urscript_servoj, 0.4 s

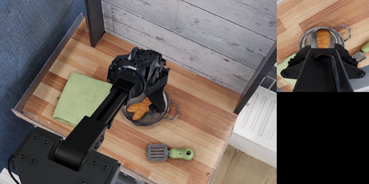R joints 6 16 19 -2 52 33, 322 30 51, -1 -1 -100, -44 -90 2, 45. Camera 74 -89 769, 33 18 -93, 48 -87 0
servoj([0.1020, 0.2873, 0.3344, -0.0384, 0.9092, 0.5780])
rq_move(23)

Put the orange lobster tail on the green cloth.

servoj([0.1165, 0.3412, 0.3770, -0.0425, 0.8122, 0.5976])
